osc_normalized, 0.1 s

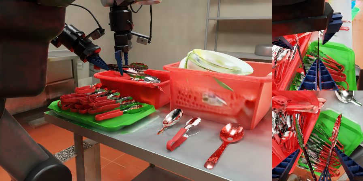R 397 25 184, 12 1 -99, -77 -63 -10, 100. L 337 62 189, 44 -68 -58, -87 -49 -9, 4. Camera -234 -723 352, 66 71 -26, 73 -68 0

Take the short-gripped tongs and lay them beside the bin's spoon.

[0.000, -0.004, -0.001, 0.000, 0.000, 0.000, -1.00, 0.000, 0.000, 0.000, 0.000, 0.000, 0.000, 1.00]
